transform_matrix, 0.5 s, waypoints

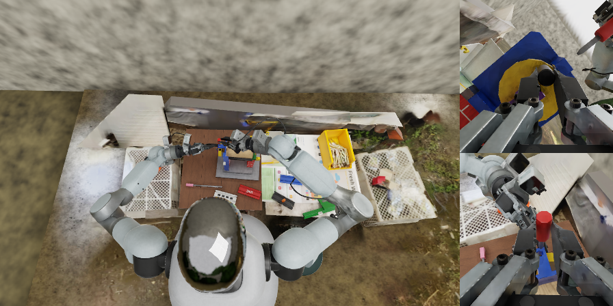R 460 24 361, 28 82 -50, 95 -32 0, 13. L 472 58 268, 13 -98 16, -64 4 77, 14. Camera 63 -34 1337, 33 1 -94, 3 -100 0
right matrix: 0.164 0.947 0.278 0.460 0.468 -0.323 0.823 0.024 0.869 -0.005 -0.496 0.361; gripper: 0.013
left matrix: 0.756 -0.641 0.135 0.472 0.209 0.040 -0.977 0.058 0.621 0.767 0.164 0.268; gripper: 0.014

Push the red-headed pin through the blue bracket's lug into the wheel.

right matrix: 0.159 0.946 0.281 0.459 0.479 -0.323 0.817 0.024 0.864 0.005 -0.504 0.347; gripper: 0.000
left matrix: 0.755 -0.642 0.136 0.482 0.211 0.042 -0.977 0.057 0.621 0.766 0.167 0.262; gripper: 0.000
